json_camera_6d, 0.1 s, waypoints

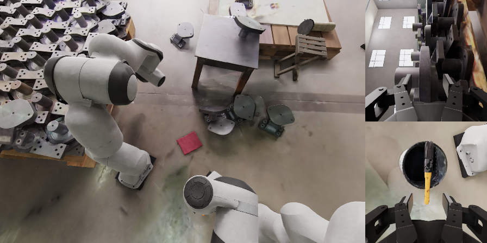R 110 332 604, 23 52 82, 69 50 -52, 47. L -359 -421 886, -75 -62 24, 1 36 93, 49. Camera 960, 0 -34 -94
{"right": {"position": [0.110, 0.332, 0.604], "rotation": [0.682, -0.688, 0.249, 0.695, 0.502, -0.515], "gripper": 0.047}, "left": {"position": [-0.359, -0.421, 0.886], "rotation": [0.666, -0.697, 0.264, 0.006, 0.359, 0.933], "gripper": 0.049}}

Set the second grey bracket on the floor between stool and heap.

{"right": {"position": [0.111, 0.332, 0.604], "rotation": [0.678, -0.690, 0.252, 0.699, 0.499, -0.512], "gripper": 0.047}, "left": {"position": [-0.354, -0.382, 0.905], "rotation": [0.656, -0.702, 0.279, 0.024, 0.388, 0.921], "gripper": 0.049}}
